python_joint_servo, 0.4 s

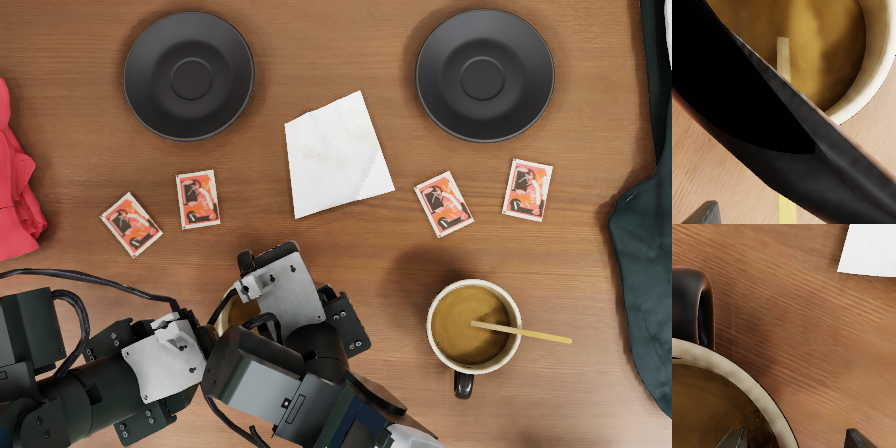R joints 62 110 65 -16 20 31, 251 112 58, 50 24 -83, 44 -90 1, 34. L joints 14 67 35 -52 26 75, 191 221 89, 19 -42 -89, -88 -47 3, 43. Camera 265 32 718, 10 7 -99, 1 -100 -6
right.servo_j([1.080, 1.928, 1.127, -0.282, 0.342, 0.546])
right.gripper.move(0.034)
left.servo_j([0.251, 1.176, 0.608, -0.913, 0.454, 1.312])
left.gripper.move(0.043)

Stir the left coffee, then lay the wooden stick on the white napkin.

right.servo_j([1.080, 1.928, 1.127, -0.280, 0.339, 0.544])
right.gripper.move(0.000)
left.servo_j([0.251, 1.176, 0.605, -0.911, 0.454, 1.313])
left.gripper.move(0.000)
